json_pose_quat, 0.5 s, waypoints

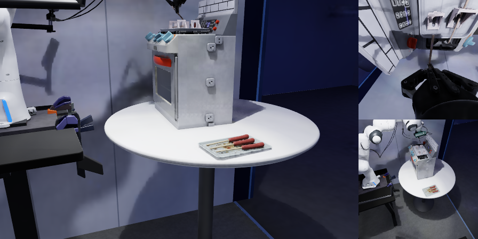R 740 210 473, 24 46 -85, -97 20 -16, 4. Camera 134 -1094 367, 41 86 -29, 90 -43 0
{"arm": {"position": [0.740, 0.210, 0.473], "rotation": [0.251, -0.623, 0.734, 0.102], "gripper": 0.004}}

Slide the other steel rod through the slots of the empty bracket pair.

{"arm": {"position": [0.738, 0.198, 0.457], "rotation": [0.248, -0.630, 0.730, 0.090], "gripper": 0.000}}
